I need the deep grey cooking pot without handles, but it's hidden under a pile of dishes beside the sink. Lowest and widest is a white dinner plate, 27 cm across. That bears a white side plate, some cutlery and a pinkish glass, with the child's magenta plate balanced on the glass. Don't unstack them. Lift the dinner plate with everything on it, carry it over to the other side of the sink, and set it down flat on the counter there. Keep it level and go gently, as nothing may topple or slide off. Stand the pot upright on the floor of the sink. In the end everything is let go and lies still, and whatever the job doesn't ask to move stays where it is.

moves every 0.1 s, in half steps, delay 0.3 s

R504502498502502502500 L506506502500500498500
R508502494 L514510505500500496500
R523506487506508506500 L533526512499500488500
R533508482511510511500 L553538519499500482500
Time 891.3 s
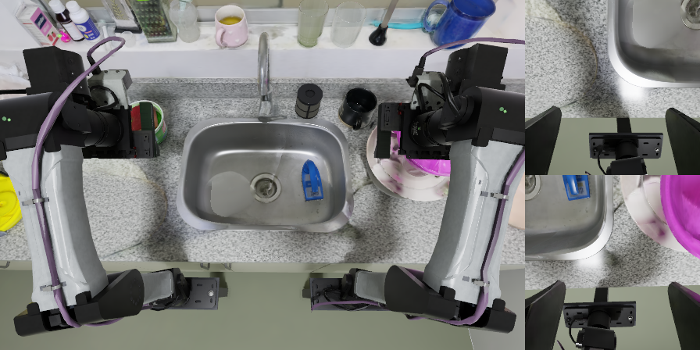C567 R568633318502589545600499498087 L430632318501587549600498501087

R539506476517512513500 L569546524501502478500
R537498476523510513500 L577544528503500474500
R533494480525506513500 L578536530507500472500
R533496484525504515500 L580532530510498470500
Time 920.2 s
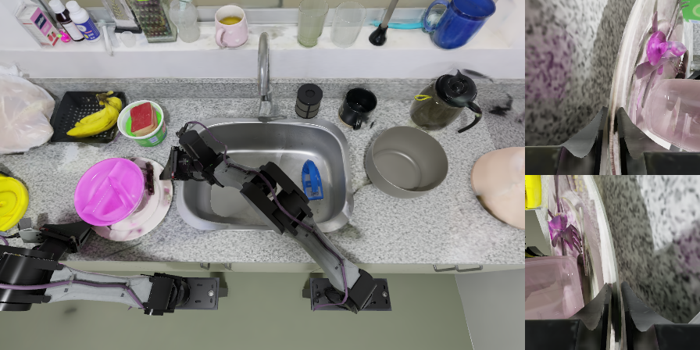C567 R415706334410543512544586523007 L367707298512540591535413534007

R478614467527500479494 L608524498489512449493
R478614467527500479494 L608524498489512449493
R478612467527500479494 L608524498489512449493
R478612467527500479494 L608524498489512449493
R490606493525510479494 L604522496489510449493
R503600520523520479494 L599520493491508447493
R507598526521522479494 L599520493491508447493
R514588541519526481515 L589518493491506449514
R521578555517530481515 L581516492493504452514
R517566551517526485512 L569516490492502458512
R514558547515524487500 L559514487494500462500
R512552541515522487500 L549512483494498466500
R514546543513520489500 L545512478494496466500
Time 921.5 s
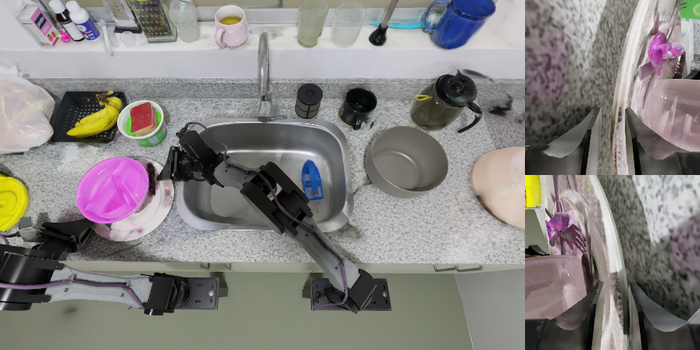C567 R415706333411543511545587522021 L367707298512540591535413534020

R517540549513522489500 L541510474494494466500
R519536555515522491500 L538508468494492464500
R521532563515524491506 L536508462496490462506
R522526567517526491506 L536508460496488462506
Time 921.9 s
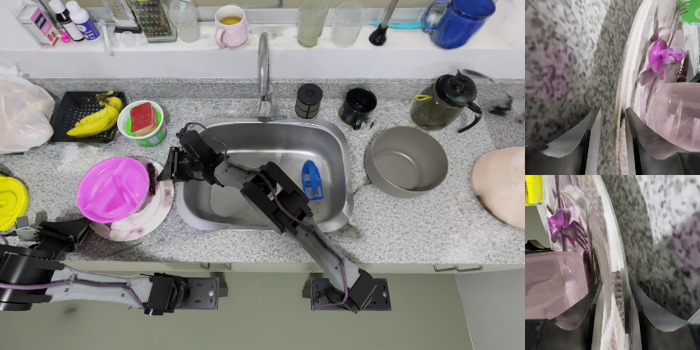C567 R415706333410543509544587522021 L365707298509540591540415533020

R524524573517528491506 L535508454496486462507
R526520577517528491500 L537508452496486460500
R530518582517530489500 L539508450498484458500
R531518586519532489500 L539510450498484458500
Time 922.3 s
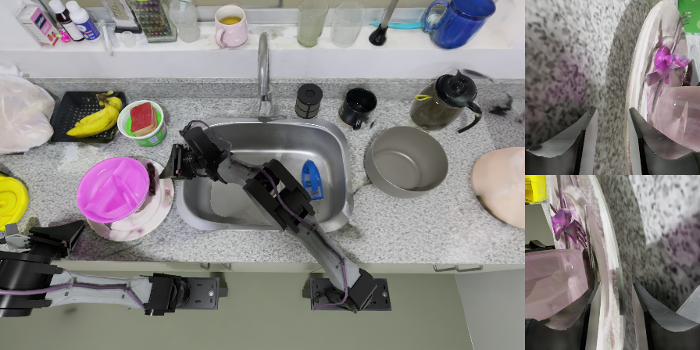C567 R417705335409542507542588520027 L359705294502540592543417535026

R542510576519530487500 L542504456500486456500
R551502565519526487500 L548498465500488456500
R569504552519524479500 L553490475500492456500
R586514543517522473500 L559486481502494454500
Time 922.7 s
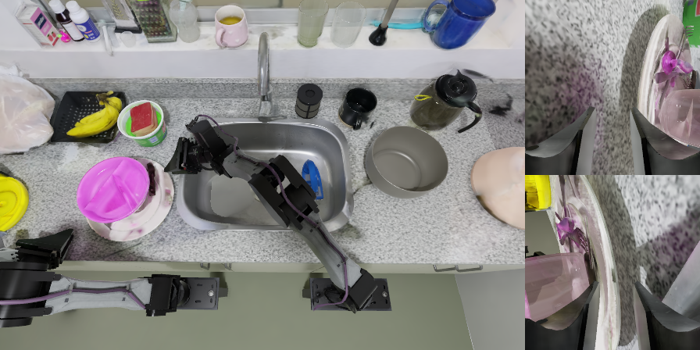C567 R422703340409541509542589517028 L354703286492540592543418539028

R592530539518522467500 L561486485503494452500
R598542535518520463500 L567488488503494448500
R602552532518520459500 L569488490503496446500
R603556528516518457500 L569488492503496446500
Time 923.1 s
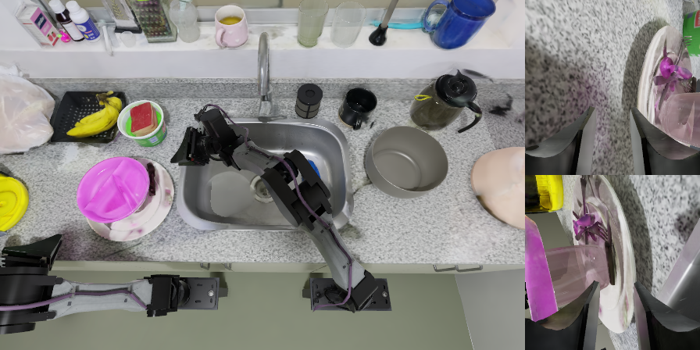C567 R430693343409541510542589516028 L350698282486539591545421541028

R605556528518518457500 L571494492505496444500
R607556528518518455500 L572502494505496444500
R607560526516516455500 L574508496505496444500
R611562526517516453500 L574514498505498444500
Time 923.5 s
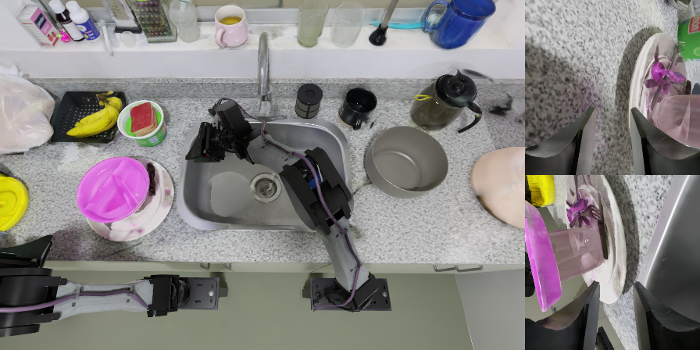C567 R443688343413548512549586516028 L348693280483539591547423542028

R615564524517516453500 L572516500505498444500
R615568520515516451500 L572520500505498444500
R617566520515514449500 L572522500505498444500
R500500500500500500500 L500500500500500500500
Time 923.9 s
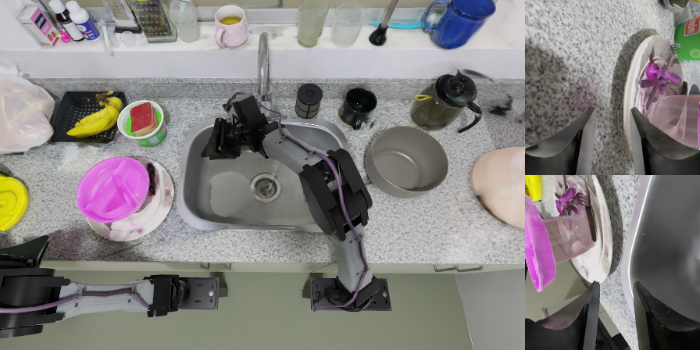C567 R456683343417554513556581516028 L348690280482539590547423543028

R500500500500500500500
R487498519506504506500 L506500500
R494512538516508497500 L526510501501500480500
R497522548523514491500 L542522504504500468500
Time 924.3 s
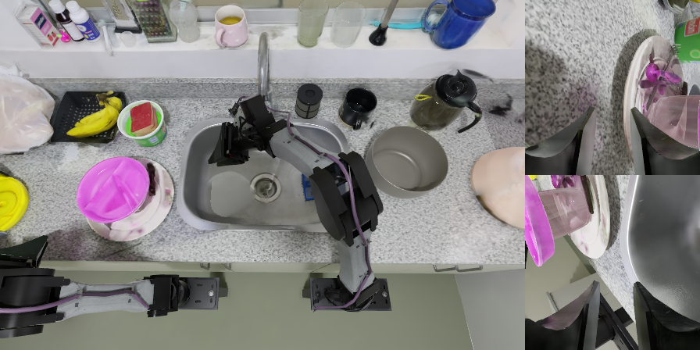C567 R460680334415553500553584510028 L345689279479538590553427543028

R499528554527516487500 L548526505504500464500
R501530556527516485500 L550526505504500462500
R501532558529516486500 L550526505504500462500
R501530558529518486500 L548526505504500462500
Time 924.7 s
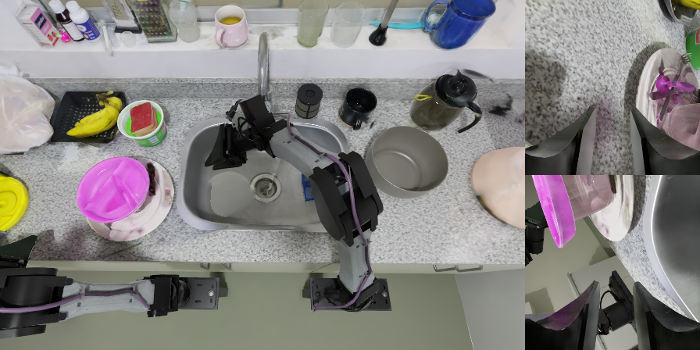C567 R459678332413549495549587507028 L342687279476537590559432544028

R501530556527518485500 L546524504504500464500
R501530554525518487500 L542524504504500466500
R501526548519516489500 L538522504503500472500
R504524542515514489500 L530516504503500476500
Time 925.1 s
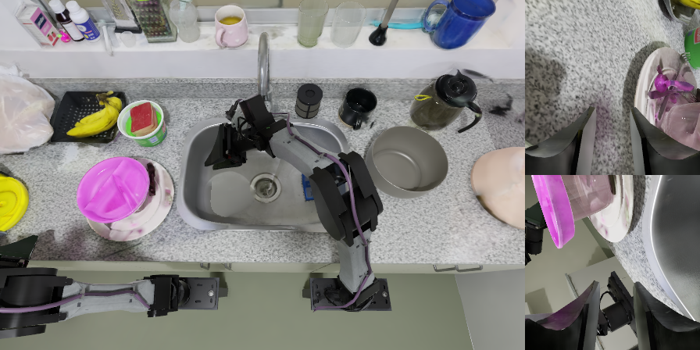C567 R459678333413550497549586510028 L344687279477537590556430544028

R504522534511512491500 L524508503501500484500
R507520526506512492500 L518504501501500488500
R509518519502510494500 L512502501500500494500
R509514511498506496500 L506502500
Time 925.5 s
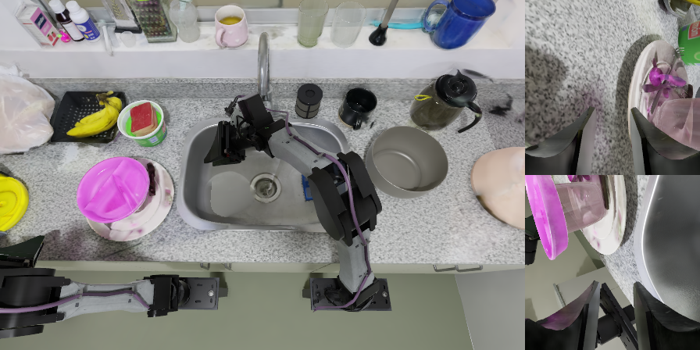C567 R458679336414551502551585514028 L346689279480538590550425543028

R508510504496504498500
R508508500
R508508498
R508508498
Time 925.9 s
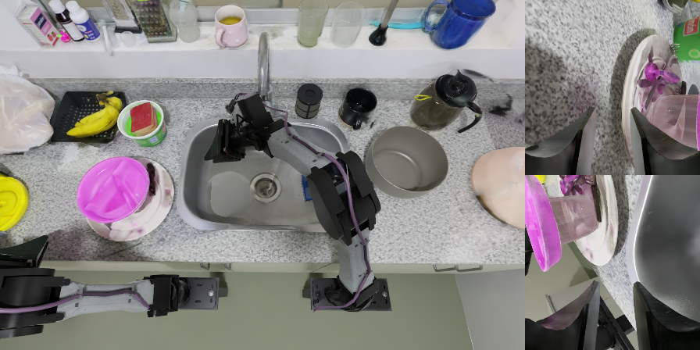C567 R458680338416553507554583516028 L349690280482539590547423543028

R507512490494502498522
R505514484496500498522
R512526457496502498513
R518538429494500498500
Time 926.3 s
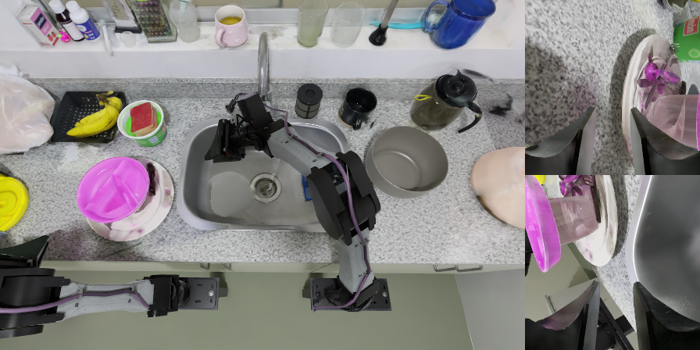C567 R458680339416553507554583516033 L349690280482539590547423543028

R518534421492500496500
R521512413494496498500
R531496414500494502500
R541498406498492500500
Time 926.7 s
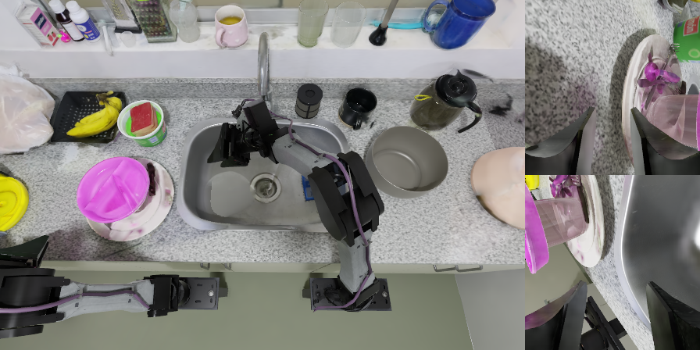C567 R462686337416554510555582513050 L349690280482539590547423543028

R556500419498494494500
R566500429497494490500
R572500432497492486500
R580502432497492478500
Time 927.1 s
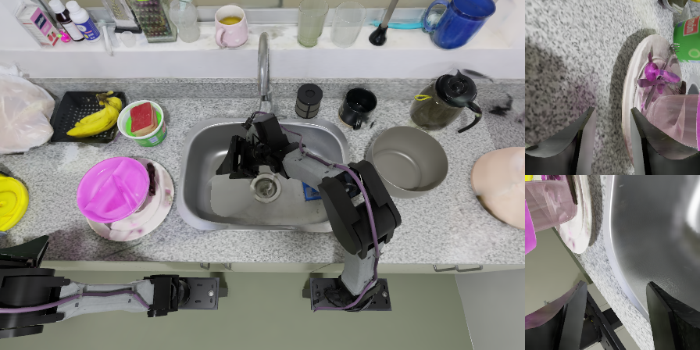C567 R470688329417554512555582513050 L349690280482539590547422543028

R584508426492492470500
R586514424488492463500
R590518425486494459500
R594520425484494457500
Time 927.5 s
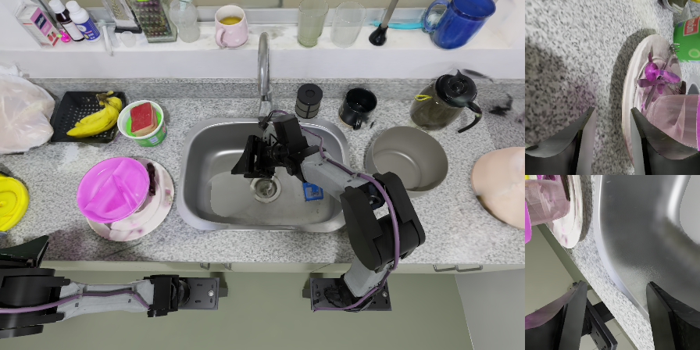C567 R481684329419555519558580516050 L349690280482539590547422543028

R592516429484494457500
R592508435484494457500
R589500441486494459500
R587494443488494461500
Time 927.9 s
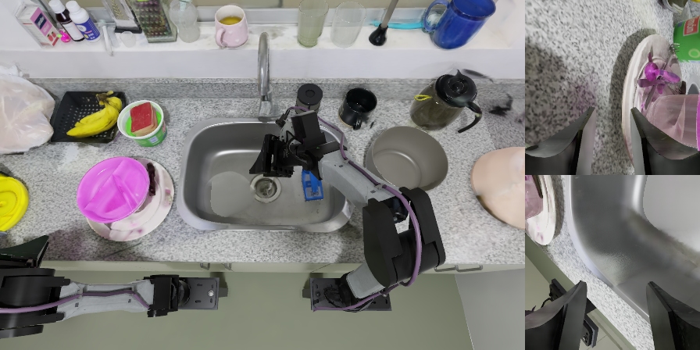C567 R495683329428565524569570515050 L349690280482539590547422543028

R587492443488494461500
R585490442486494459500
R581490444486492461500
R583488446484494461500
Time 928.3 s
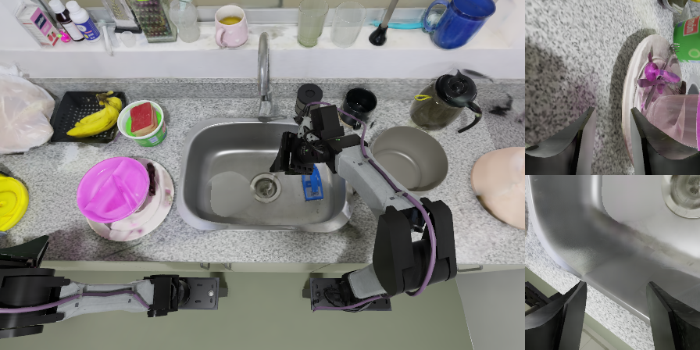C567 R511681331442576529581557513050 L349690280482539590547422543028

R583488444484494461500
R579488446484494463500
R579488446484494463500
R579486448484494463500
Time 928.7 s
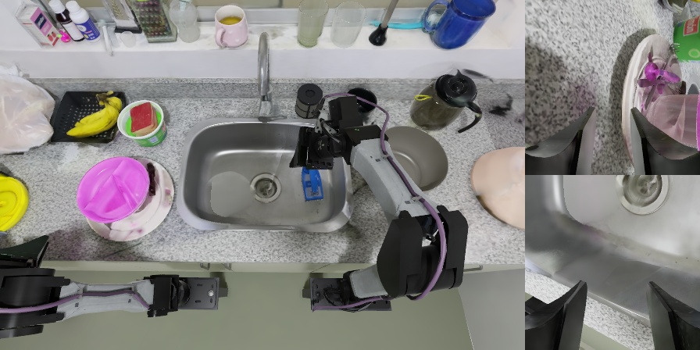C567 R526678334457584533590543510050 L349690280482539590547422543028

R575486450484494463500
R575488452482494463500
R575490454482494463500
R573494454480494465500
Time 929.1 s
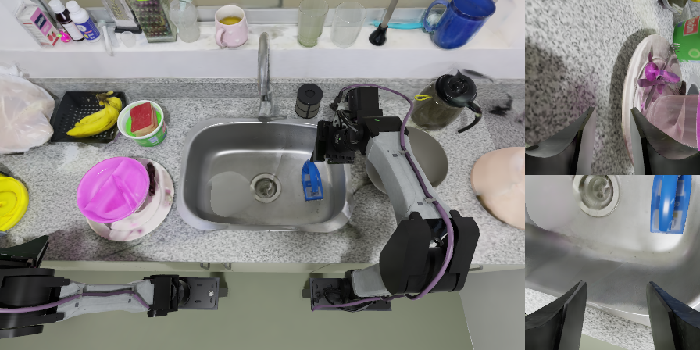C567 R538676336470588537595530507050 L349690280482539590547422543028

R572502458480496465500
R570510460478496465500
R568514464476496465500
R560522465473494473500
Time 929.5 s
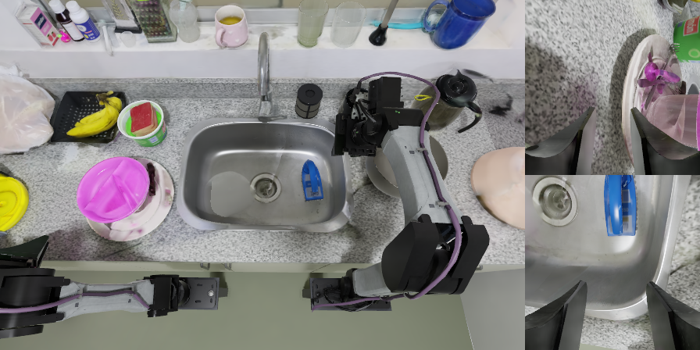C567 R553671339485590542599515504050 L349690280482539590547422543028

R548526465473492481500
R534528462473490487500
R520526461474488491500
R508524462474488495500
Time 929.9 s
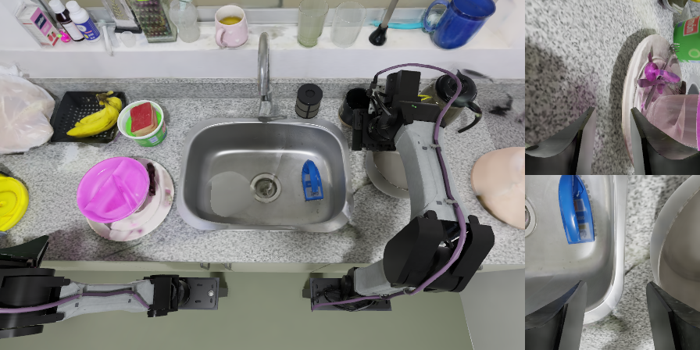C567 R568669342501590544600499499050 L349690280482539590547422543028

R500524462476488497500
R492524462476488497500
R486526461476488499500
R486526465476488501500
